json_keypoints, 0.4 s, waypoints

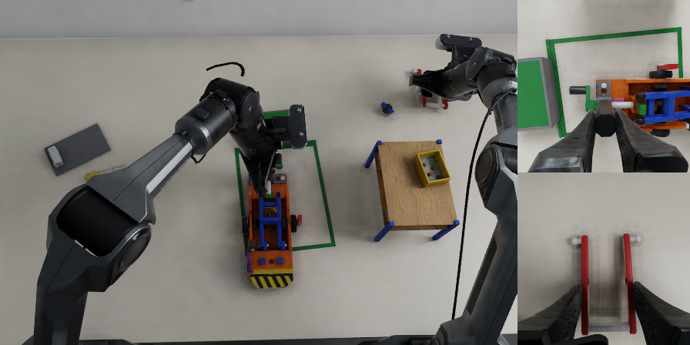R 560 -407 31, 41 2 -91, -10 -99 -7, 55. L 354 -24 100, 0 -26 -97, -100 -2 0, 22. Camera 3 3 850, 41 -1 -91, -2 -100 0
{"right": {"points": [510.6, -409.5, 140.4, 564.0, -370.0, 33.6, 556.3, -444.6, 28.6]}, "left": {"points": [353.7, 6.8, 215.9, 333.2, -24.9, 100.1, 374.8, -24.0, 100.0]}}

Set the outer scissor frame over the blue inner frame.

{"right": {"points": [517.8, -397.4, 168.2, 572.5, -397.4, 60.0, 558.4, -428.2, 58.2]}, "left": {"points": [354.4, 8.8, 216.0, 345.5, -23.1, 100.2, 365.5, -22.6, 100.3]}}
